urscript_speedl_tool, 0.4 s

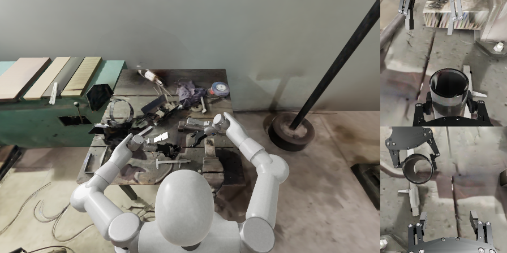R -1 959 641, -64 77 5, 9 0 100, 69. L -120 1005 593, 78 61 15, 18 2 -98, 55. Camera 1081, -1 79 62, 100 2 0

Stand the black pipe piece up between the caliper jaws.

speedl(in_tool([0.000, 0.000, 0.000, 0.00, 0.00, 0.00]), a=5) # right
rq_move(0) # right
speedl(in_tool([-0.027, 0.041, -0.023, -0.04, -0.66, 0.07]), a=5) # left
rq_move(202) # left
